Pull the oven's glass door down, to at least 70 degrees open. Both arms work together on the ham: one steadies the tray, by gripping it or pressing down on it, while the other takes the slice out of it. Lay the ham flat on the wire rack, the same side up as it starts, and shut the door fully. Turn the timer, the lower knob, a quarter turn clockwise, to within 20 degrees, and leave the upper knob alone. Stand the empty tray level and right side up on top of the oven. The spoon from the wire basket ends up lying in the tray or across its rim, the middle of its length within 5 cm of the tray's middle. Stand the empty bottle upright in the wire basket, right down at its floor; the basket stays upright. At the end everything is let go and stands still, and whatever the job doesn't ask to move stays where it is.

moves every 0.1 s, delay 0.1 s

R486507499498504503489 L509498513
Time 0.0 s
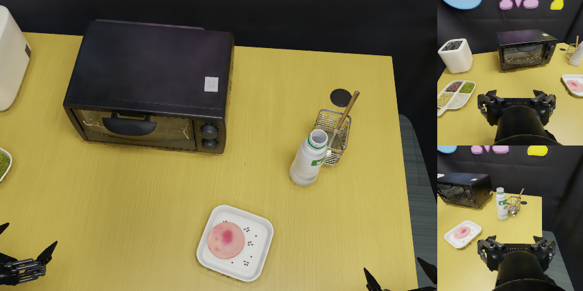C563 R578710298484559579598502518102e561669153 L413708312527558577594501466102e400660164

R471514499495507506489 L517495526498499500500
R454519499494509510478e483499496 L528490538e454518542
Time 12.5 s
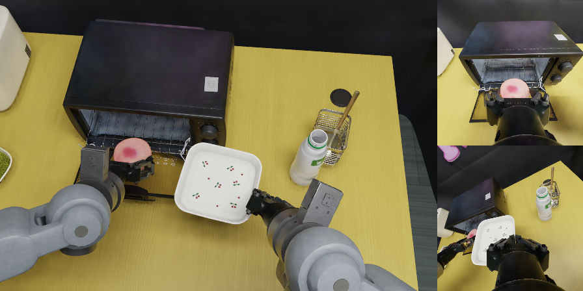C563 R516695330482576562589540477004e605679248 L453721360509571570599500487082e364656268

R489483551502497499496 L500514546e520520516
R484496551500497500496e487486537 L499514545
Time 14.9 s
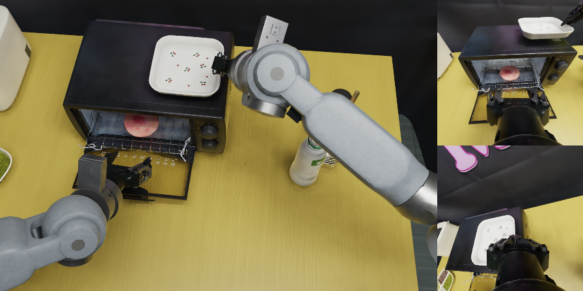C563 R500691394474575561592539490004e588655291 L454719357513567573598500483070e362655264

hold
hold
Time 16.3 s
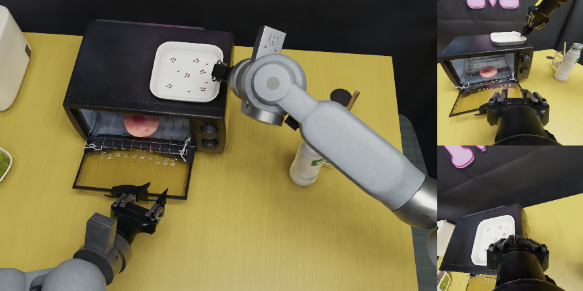C563 R499697394474575561592539491013e588656290 L469719336532554578593499463036e359654256

R501503499499500500505e503493502 L503555491504506500484
R508490501 L504540505502503500484
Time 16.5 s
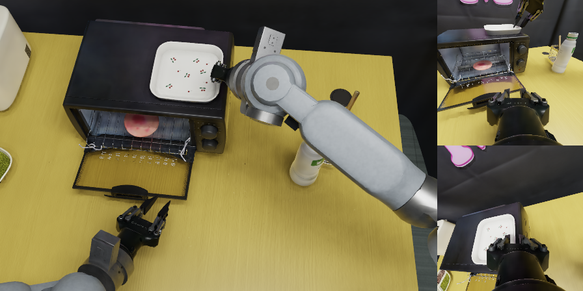C563 R500698394474575560592539490025e589655291 L471732334538549578590500457023e360659253

R511478499 L506528516499501501486
R520475498501503498505 L508515523500500500491
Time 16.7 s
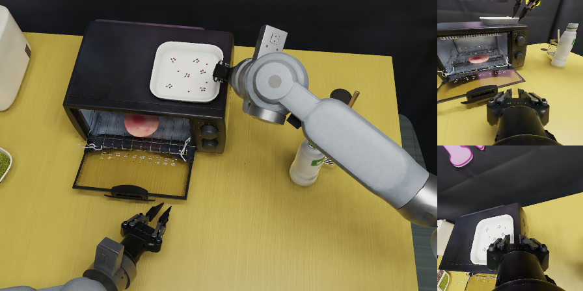C563 R501696393474576560592539490025e590654291 L472738335538550578590500456015e362662253

R527482496501504496505 L507513523
R538500491501507494506 L504509513
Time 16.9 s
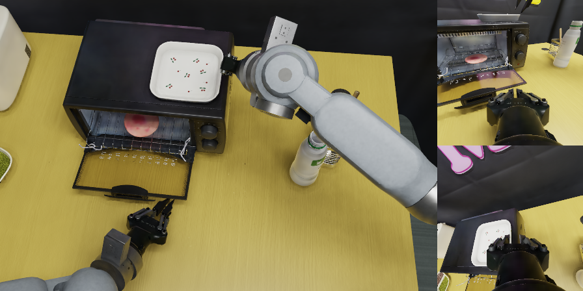C563 R507691393479576561592536487029e593652289 L475741340539550577590499456008e365666255

R549511489501511491500 L500502506e503506498
R552520486500511490500 L499499503e501503496
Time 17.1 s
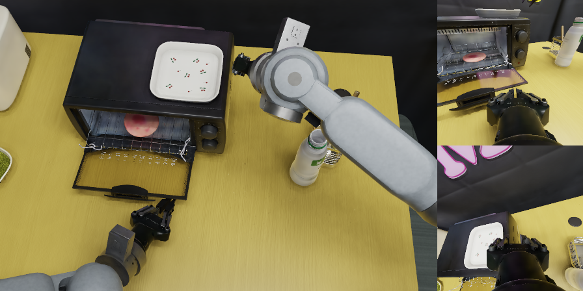C563 R518692391489576564593530480031e597652287 L475742341538551577590499456007e366667255

R550520485500511490500 L500498503
R553519486501512490500 L501498503
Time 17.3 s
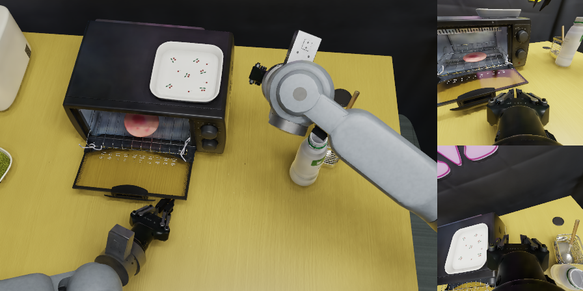C563 R529695389500576565593524472032e600652284 L475742341538551577590499456007e366667255

R550520485501511490500 L501498502
R551521485500511490506 L501498502
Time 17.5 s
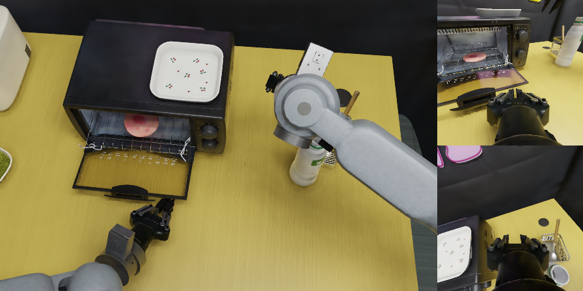C563 R540698386511575565592517464032e603653281 L475742341538551577590499456007e366667255

R551520486500511490506 L500498502
R552519486500511490507 L500498502
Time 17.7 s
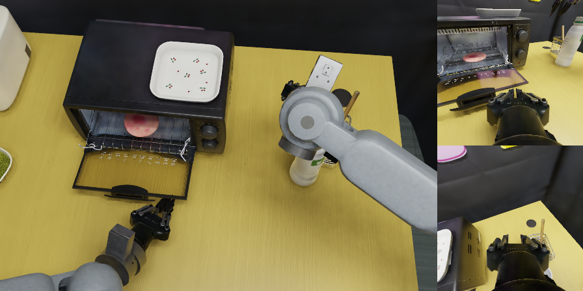C563 R548701384520574565590512459035e605653279 L475742341538551577590500456007e366667255

R551520486500511490500
R541517488500509492500
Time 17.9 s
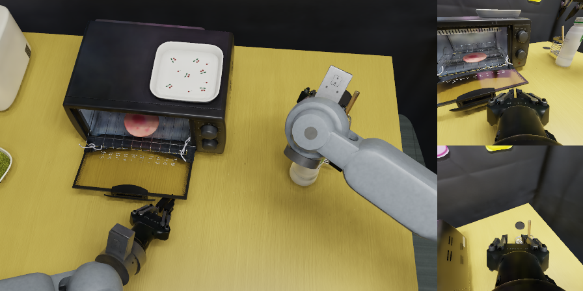C563 R561705381533571563586505449039e607654276 L475742341538550578590500456007e366667255

R531515490499507494500
R516509495499504497500
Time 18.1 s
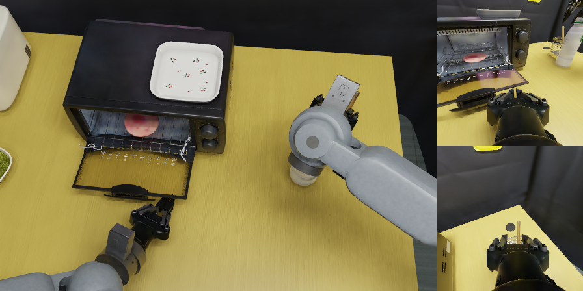C563 R566707379538570561584502446040e608654274 L475742342538550578590500456007e366667255

R506505498
R501502499
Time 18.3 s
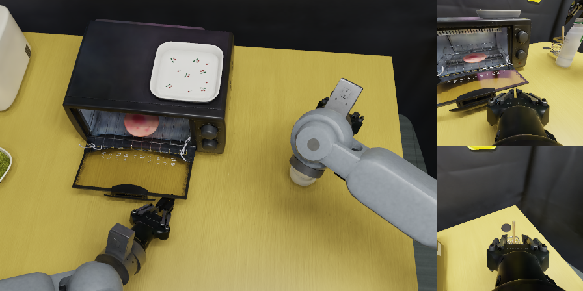C563 R569708379540569560583500444040e608654274 L475742342538550578590500456007e366667255

R500502499
R500502499
R500502499
hold
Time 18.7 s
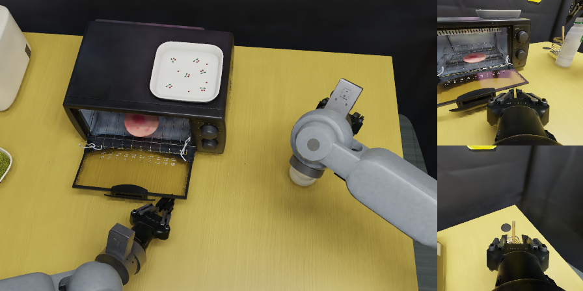C563 R569708379540569560583500444040e608654274 L475742342538550578590500456007e366667255

hold
hold
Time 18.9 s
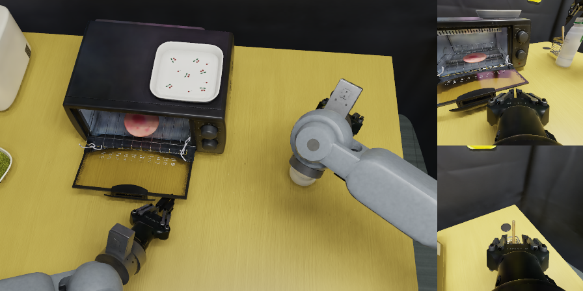C563 R569709378540569560583500444040e608654274 L475742342538550578590500456007e366667255

hold
R506495509 L500493500
R511490518 L500486500
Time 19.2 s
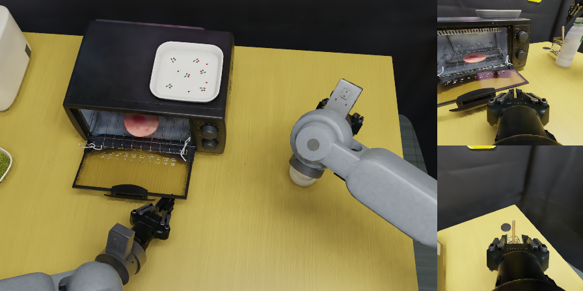C563 R569709379540570559583500444040e608654274 L475742342538550578590500456007e366667255

R513502521 L501478502
R511518518 L501474503
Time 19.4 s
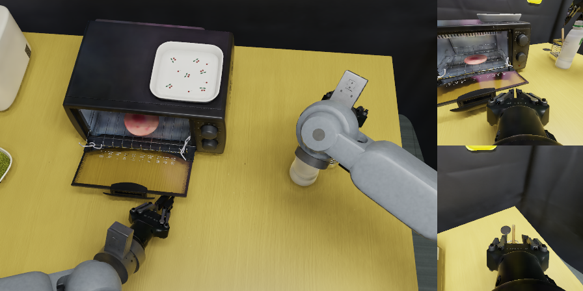C563 R572707384540569560583500444040e608653275 L474738342538550578590500456007e365666255

R509526513500500499496 L502470507
R509525511 L502469510
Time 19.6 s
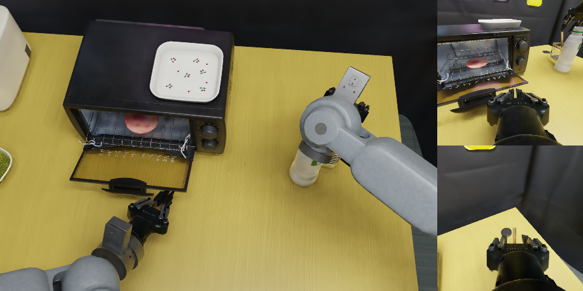C563 R574712387540569560583500444039e607654275 L475732343538551577590500456007e364664256

R507520511499500500490e497500503 L502468515
R508516510499500500492e498498504 L502469518e500499502
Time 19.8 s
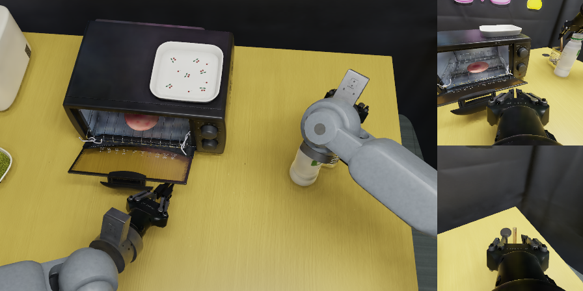C563 R576717389540569560583500444035e606654276 L475726346538551577590499456007e363663257

R505507507500500500482 L502472521e503502504
R502502502500500500482 L503475523
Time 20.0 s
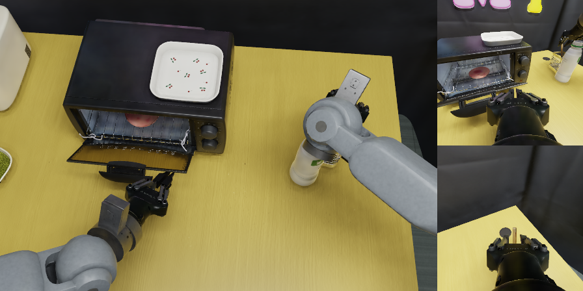C563 R577718390540570560583500444028e606654277 L475721349538550578590500456007e363662257

R499500501500500500483 L504479525
R499500501500500500487 L503480528
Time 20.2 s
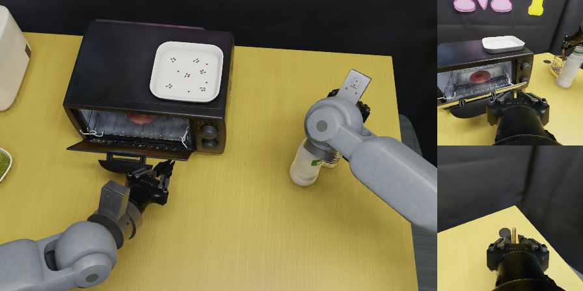C563 R577719391540570560583500444015e606654277 L476717354538550577590500456007e364663259

R498500500500499500490 L502486527
R499499500500499500491 L501491526
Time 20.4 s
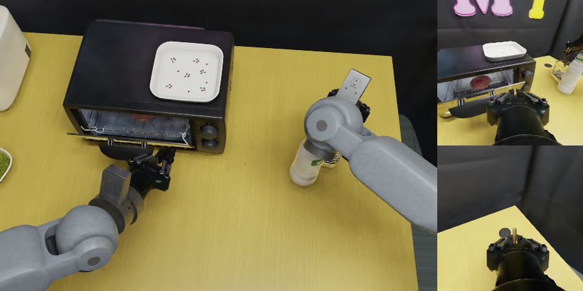C563 R577719391540570560583500444011e606654277 L477713359538550578590499456007e365663262

R499500500500500500495 L500496522
R500500500500500500495e501493503 L500499518e507507507
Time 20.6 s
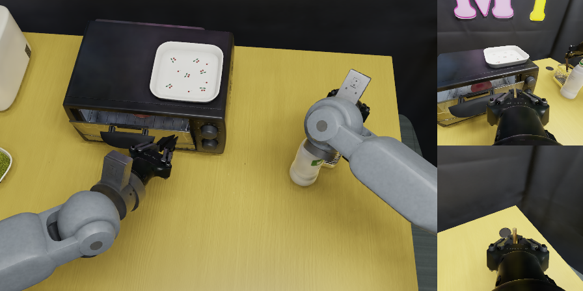C563 R577719391540570560583500445010e606654277 L478710365539549578590499456007e367664264

R502485504500500500495e503488504 L500501513e506506505
R505471508 L500503510
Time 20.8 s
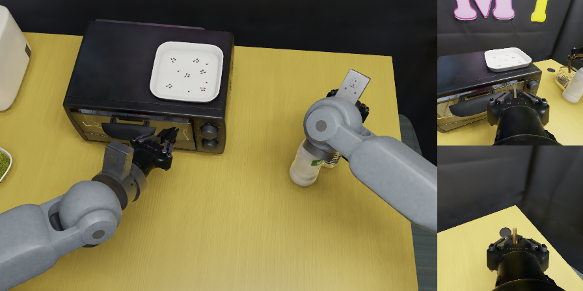C563 R577718391540570559583500445010e606652277 L478709368538549578590499456007e368665265

R507457512 L499504505
R508453513 L499505503
